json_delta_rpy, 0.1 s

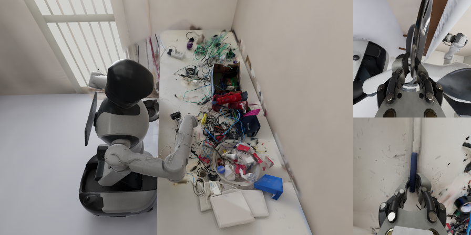R 335 72 18, -15 38 -91, 93 38 1, 15. L 8 411 -98, 74 -58 -33, 29 -17 94, 9. Camera 270 -693 1184, 3 61 -80, 100 -4 0

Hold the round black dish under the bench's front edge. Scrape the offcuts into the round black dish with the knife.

{"right": {"position": {"x": 1.1, "y": 0.0, "z": 3.2}, "rotation": {"roll": 0.1, "pitch": -0.2, "yaw": 0.0}, "grip": 0.28}, "left": {"position": {"x": -13.9, "y": 3.5, "z": 1.9}, "rotation": {"roll": 0.6, "pitch": 0.1, "yaw": 1.6}, "grip": 0.00}}
